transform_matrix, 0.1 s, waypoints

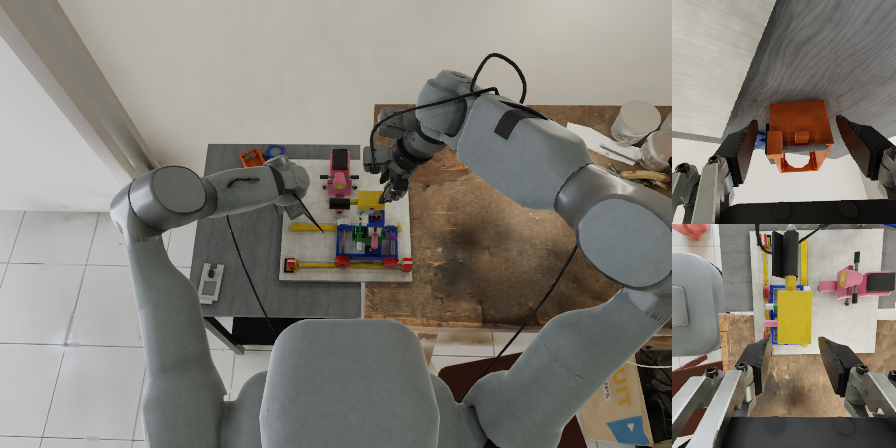R 468 -76 319, 3 23 -97, 100 -3 3, 45. L 652 216 26, 50 30 -81, -51 86 1, 67. Camera -7 4 1229, 40 2 -91, 1 -100 -1
right matrix: 0.025 0.999 0.033 0.468 0.972 -0.032 0.231 -0.076 0.232 0.027 -0.972 0.319; gripper: 0.045
left matrix: -0.702 -0.507 0.501 0.652 -0.408 0.862 0.301 0.216 -0.584 0.006 -0.812 0.026; gripper: 0.067

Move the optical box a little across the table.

right matrix: 0.026 0.999 0.026 0.468 0.971 -0.031 0.236 -0.076 0.236 0.019 -0.971 0.319
left matrix: -0.699 -0.511 0.501 0.653 -0.411 0.860 0.303 0.219 -0.585 0.005 -0.811 0.026; gripper: 0.064
